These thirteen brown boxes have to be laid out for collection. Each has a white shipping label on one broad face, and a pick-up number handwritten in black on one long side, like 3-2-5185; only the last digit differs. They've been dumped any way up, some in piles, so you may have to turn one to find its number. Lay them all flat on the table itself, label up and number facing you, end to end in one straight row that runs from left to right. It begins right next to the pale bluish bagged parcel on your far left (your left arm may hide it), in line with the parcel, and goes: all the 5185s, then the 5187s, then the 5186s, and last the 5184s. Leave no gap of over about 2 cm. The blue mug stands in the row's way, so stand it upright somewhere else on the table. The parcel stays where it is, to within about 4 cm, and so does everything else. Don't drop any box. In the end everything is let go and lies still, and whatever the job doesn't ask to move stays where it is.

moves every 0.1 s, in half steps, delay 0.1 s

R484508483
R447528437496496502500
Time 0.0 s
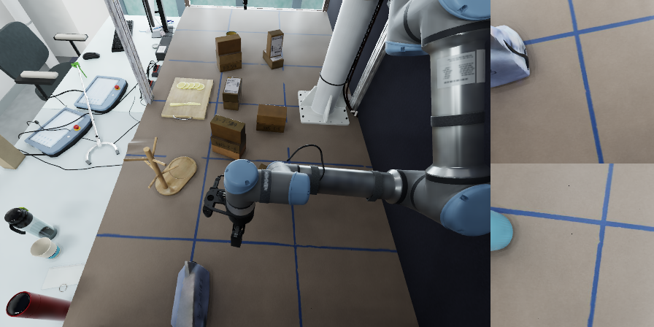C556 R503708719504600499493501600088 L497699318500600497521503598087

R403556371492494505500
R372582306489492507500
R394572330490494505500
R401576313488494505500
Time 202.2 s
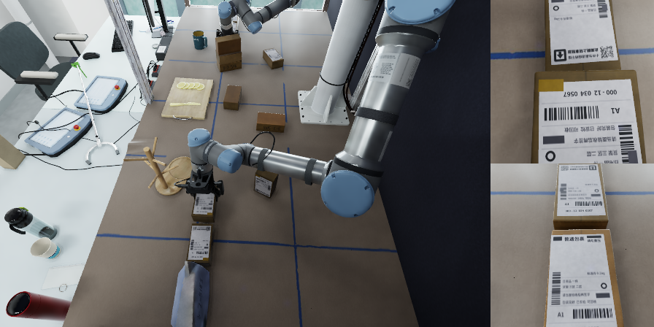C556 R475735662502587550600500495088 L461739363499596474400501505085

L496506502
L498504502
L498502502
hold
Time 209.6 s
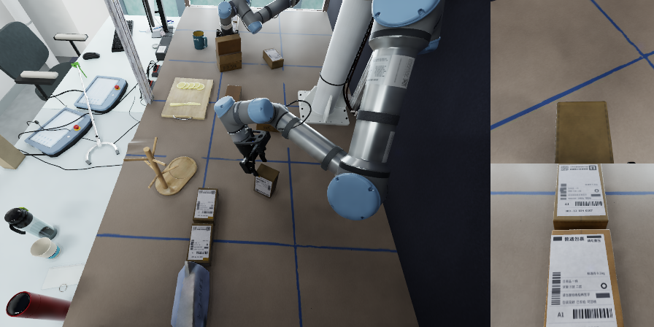C556 R475735662502587550600500495088 L518717388544587477453500412077

L517534490
L515532490
L511526493
L509522493500500500493
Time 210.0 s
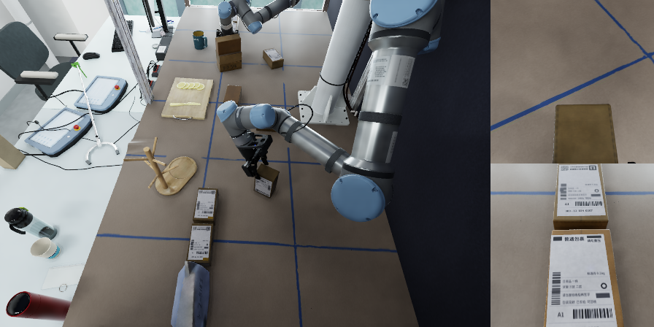C556 R475735662502587550600500495088 L520721387544587477453500412077

L509520493500500500493
L507514493500500500493
L506510495
L502504498498500500460
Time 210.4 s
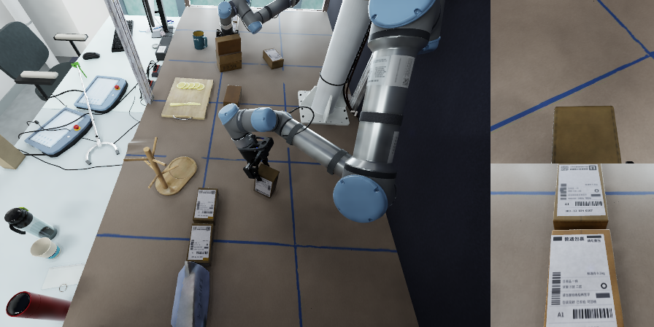C556 R475735662502587550600500495088 L521723386544587477453500412070

L500500498498500500460
L500496498498500500460
L500494498500500500460
L500490500500500500460
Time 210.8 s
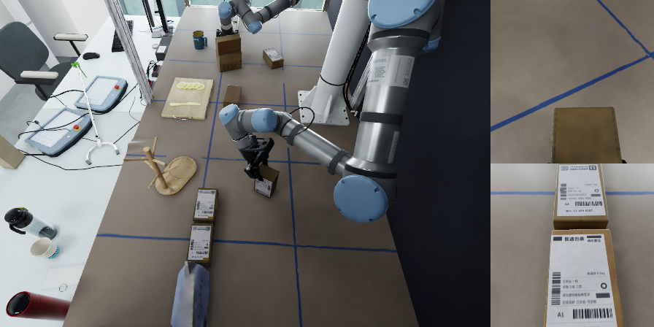C556 R475735662502587550600500495088 L522723386544587476453500412055

L500488500500500500460
L498478500500500500460
L498466500500500500460
L496458500
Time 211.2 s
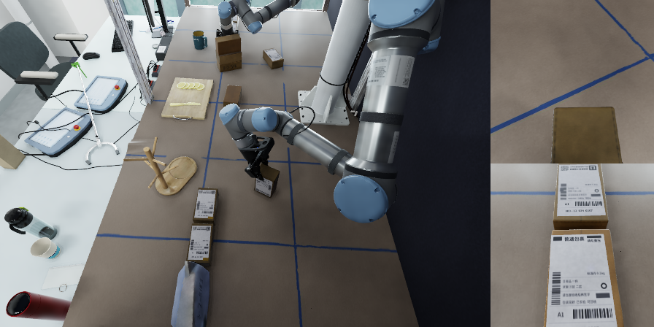C556 R475735662502587550600500495088 L522722386544586476453500412055

L496454500
L496462500
L496472500
L496482502
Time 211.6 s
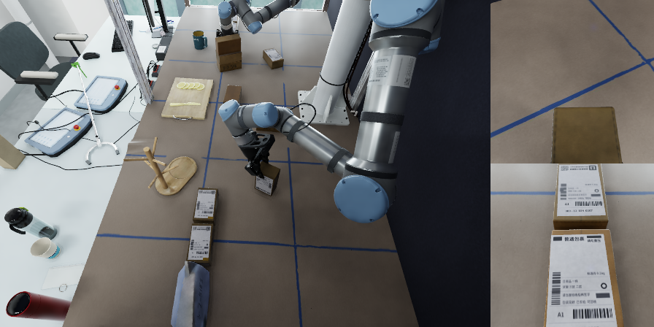C556 R475735662502587550600500495088 L522718386544586476453500412055

L496490502
L496492502
L496496500
L498498500
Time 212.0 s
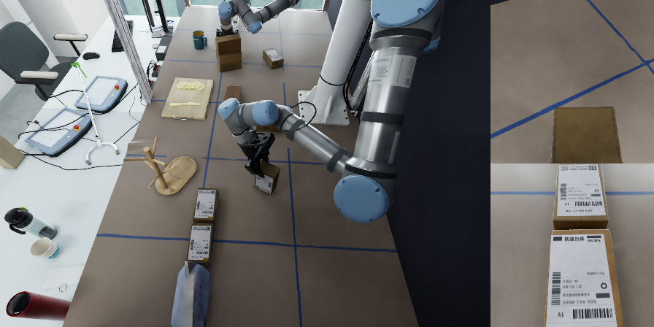C556 R475735662502587550600500495088 L522716386544586476453500412055

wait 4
L502502498500506500490
L505508493502526500490
L509514489502556500490
L511520487504592500490
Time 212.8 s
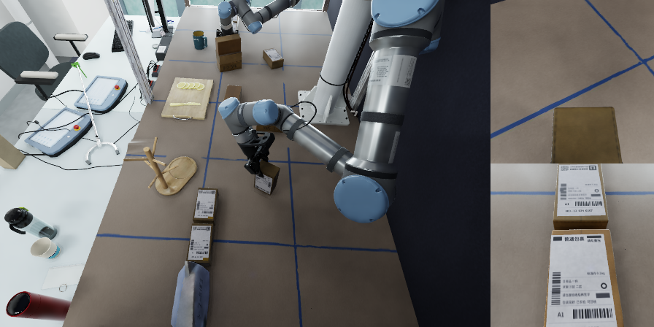C556 R475735662502587550600500495088 L522716385542587474448500415055

L507522491506624499490
L498520502506648499490
L490512519504662500490
L480500540502668500490
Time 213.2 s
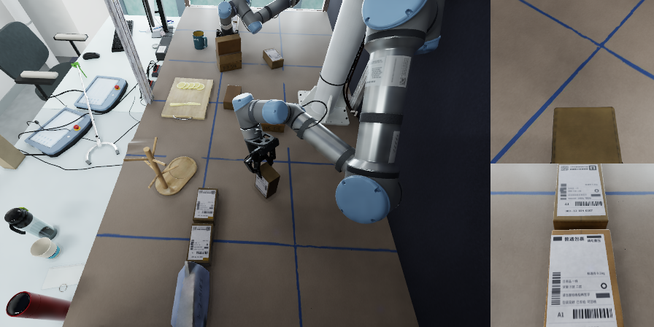C556 R475735662502587550600500495088 L522719384524588458412502453055

L476488557500662502490
L473478569498648502490
L477474571496626504490
L482476560496594504490
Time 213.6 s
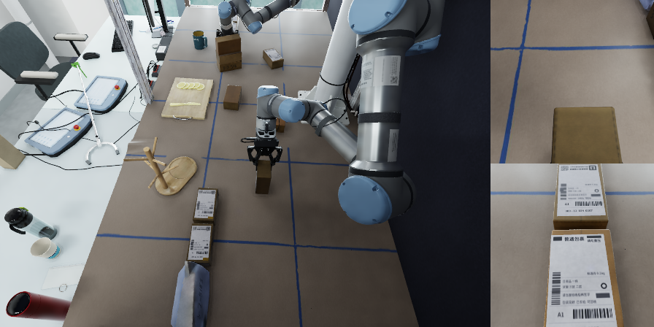C556 R475735662502587550600500495088 L519718390496588452401501510055

L490482543496560504490
L495490527498536502490
L499494514498518500490
L501498506500508500490
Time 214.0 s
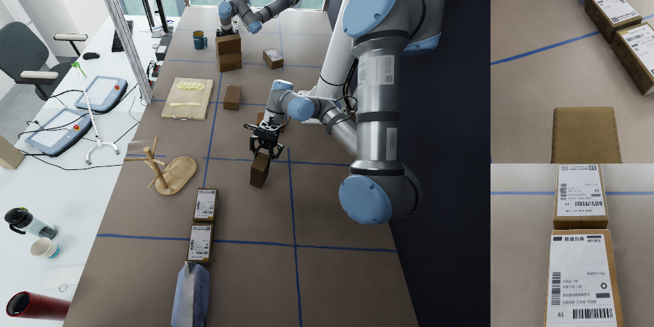C556 R475735662502587550600500495088 L517716396479587455409499541055

hold
hold
hold
hold
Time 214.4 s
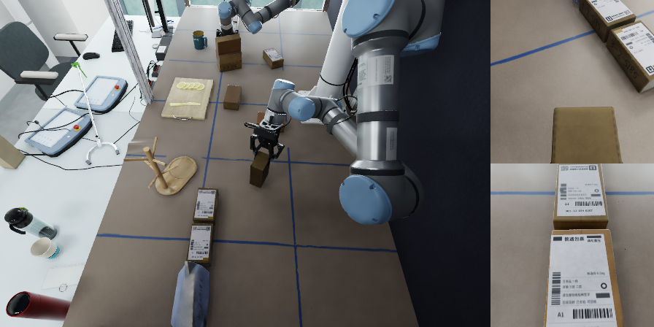C556 R475735662502587550600500495088 L518716396479587456409499543055

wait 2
L500512500
L500524500
L500532500
L500536498
L498536498
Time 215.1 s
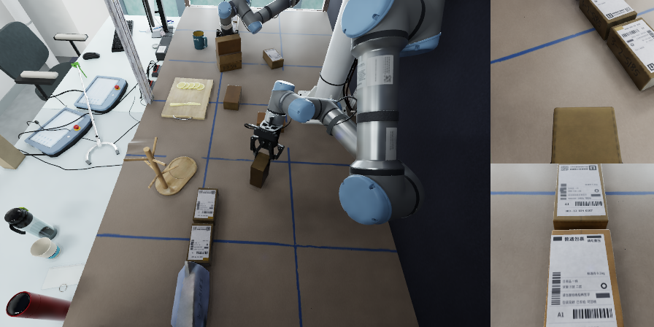C556 R475735662502587550600500495088 L518718396479587456410500543055

L498532500
L498528500
L498520500
L498514500
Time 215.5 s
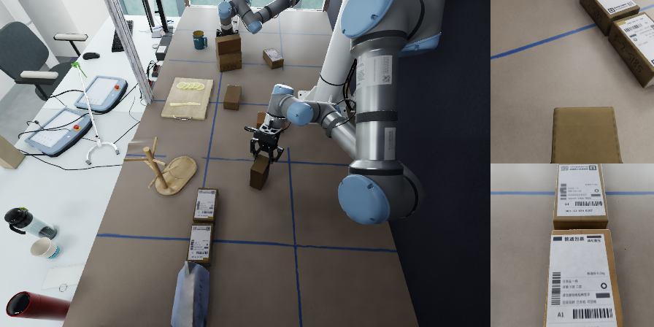C556 R475735662502587550600500495088 L518722396479587456409500543055

L498508500500502500532
L498504500500502500532
L500500500500500500532
L500498500500500500532
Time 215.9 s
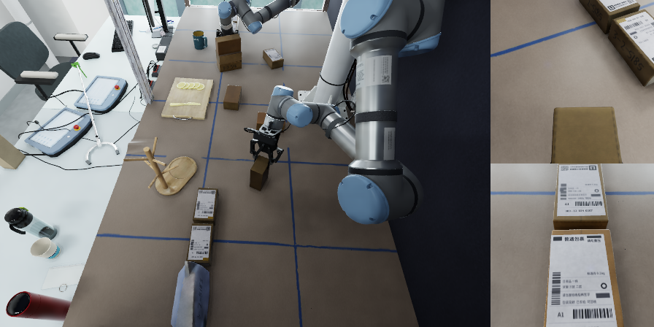C556 R475735662502587550600500495088 L518723396479587456410500543055

L503488506498500500532
L505478512498500500516
L508466515
L510458521
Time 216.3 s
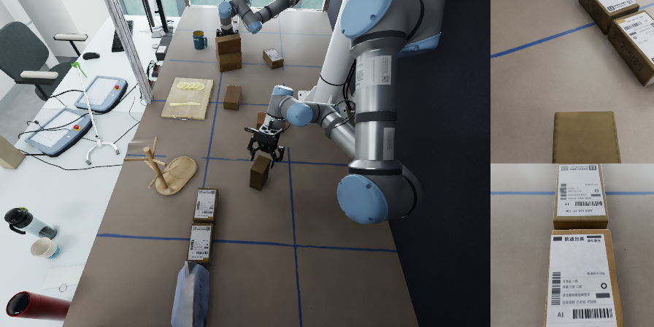C556 R475735662502587550600500495088 L518721397479587455410500543087

L510464517
L510462519
L510462519
L510458521
